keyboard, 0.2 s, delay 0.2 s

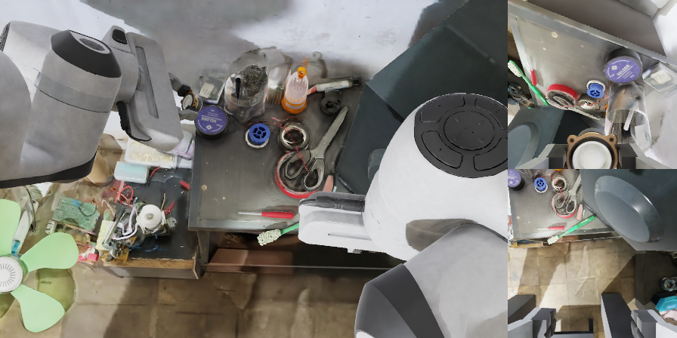R 149 623 150, 3 100 -3, 99 -3 -13, 56. L -107 799 427, 75 65 8, -26 19 95, 34. Camera 959, 0 93 36, 100 0 0

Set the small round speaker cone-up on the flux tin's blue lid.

L> d4 f9 w5 k1 q1 j8 x7
